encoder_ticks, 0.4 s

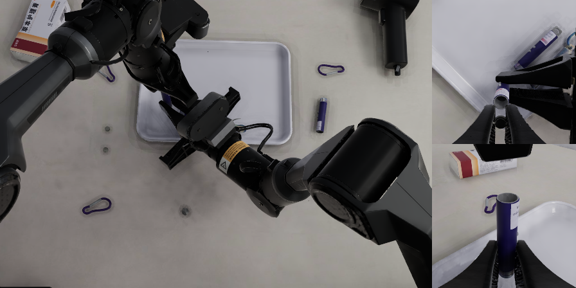R joints 48 133 -48 2 -63 -1, 340 75 50, 65 72 -24, 74 -67 0, 12. L joints -31 111 -85 -4 62 15, 346 84 130, 10 -11 -99, -70 -71 1, 7. Camera -6 11 856, 33 -1 -94, 1 -100 1
2599,3562,1503,2074,1330,2033,12,1696,3317,1079,2003,2749,2218,7

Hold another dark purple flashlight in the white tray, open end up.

2598,3557,1504,2072,1324,2033,7,1692,3320,1072,2010,2758,2212,2
